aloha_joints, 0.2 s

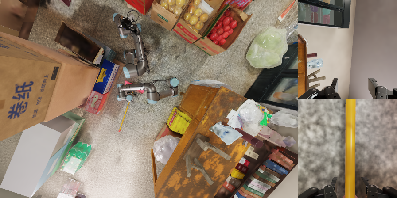R joints 224 -39 58 -289 91 -65, -507 44 28, 4 1 -100, -34 94 -1, 48. L joints 141 -123 129 -145 -241 -243, 29 338 705, -5 -81 59, -4 59 81, 60. Camera -206 97 1644, -13 -18 -97, 64 -77 6
[2.453, -2.142, 2.256, -2.527, -4.207, -4.235, 0.68, 3.915, -0.674, 1.021, -5.039, 1.596, -1.142, 0.55]

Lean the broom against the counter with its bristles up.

[2.453, -2.142, 2.256, -2.527, -4.207, -4.235, 0.69, 3.915, -0.676, 1.024, -5.044, 1.596, -1.140, 0.50]
